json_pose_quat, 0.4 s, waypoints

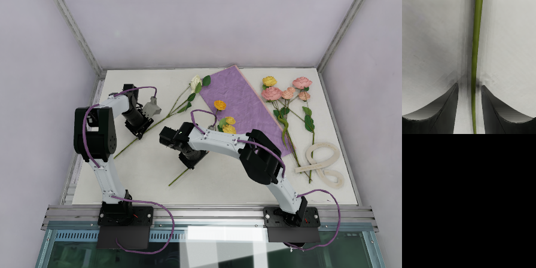R 192 68 48, 16 -14 -98, 73 69 2, 4. L 352 309 15, 9 -13 -99, -71 -70 3, 27. Camera -172 7 950, 49 2 -87, 1 -100 -2
{"right": {"position": [0.192, 0.068, 0.048], "rotation": [0.101, 0.395, 0.913, -0.033], "gripper": 0.004}, "left": {"position": [0.352, 0.309, 0.015], "rotation": [0.043, 0.921, -0.382, 0.068], "gripper": 0.027}}

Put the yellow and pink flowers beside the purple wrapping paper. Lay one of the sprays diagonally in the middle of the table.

{"right": {"position": [0.190, 0.066, 0.020], "rotation": [0.095, 0.400, 0.910, -0.044], "gripper": 0.022}, "left": {"position": [0.354, 0.301, 0.077], "rotation": [0.034, 0.921, -0.381, 0.072], "gripper": 0.028}}
